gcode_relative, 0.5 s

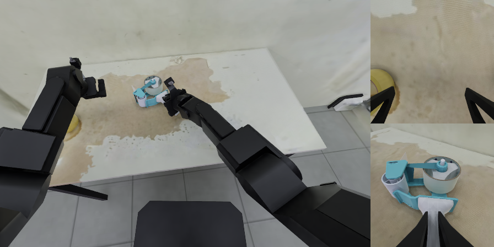R 654 113 55, 63 63 -46, 71 -71 0, 13. L 622 397 101, 34 13 -93, 26 -96 -4, 98. Base. Camera 218 26 604, 50 1 -87, 1 -100 0

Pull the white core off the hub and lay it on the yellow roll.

T1 G91 G1 X-13.3 Y-12.5 Z-29.3 A-1.6 B2.7 C-0.8 S13.7
T2 G91 G1 X58.5 Y-128.5 Z6.4 A0.5 B2.1 C-11.9 S99.9
M100 (base) 0.0 0.0 -0.2
